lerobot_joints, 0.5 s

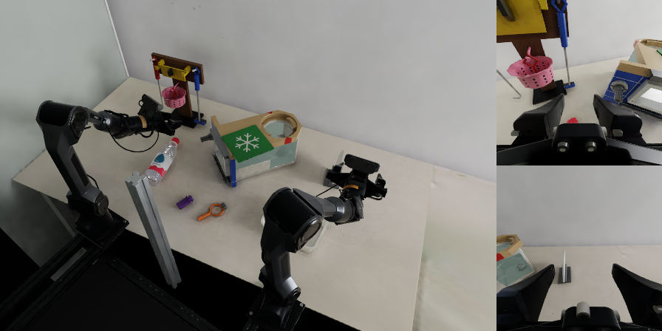R joints -28 85 -36 -51 -35 38, 396 -395 202, 94 -1 -34, -1 -100 0, 99. L joints 16 95 -37 52 -34 -32, 416 269 149, 84 -30 -44, -34 -94 0, 50. Camera -352 -370 993, 60 27 -75, 41 -91 0
{"right_j1.pos": -28.0, "right_j2.pos": 85.2, "right_j3.pos": -35.6, "right_j4.pos": -51.3, "right_j5.pos": -34.9, "right_j6.pos": 37.6, "right_grip.pos": 99, "left_j1.pos": 16.2, "left_j2.pos": 95.4, "left_j3.pos": -37.2, "left_j4.pos": 51.7, "left_j5.pos": -34.0, "left_j6.pos": -32.3, "left_grip.pos": 50}

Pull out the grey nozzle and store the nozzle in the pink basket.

{"right_j1.pos": -28.0, "right_j2.pos": 85.2, "right_j3.pos": -35.6, "right_j4.pos": -51.3, "right_j5.pos": -34.9, "right_j6.pos": 37.6, "right_grip.pos": 100, "left_j1.pos": 16.5, "left_j2.pos": 96.3, "left_j3.pos": -38.0, "left_j4.pos": 71.6, "left_j5.pos": -40.5, "left_j6.pos": -42.1, "left_grip.pos": 39}
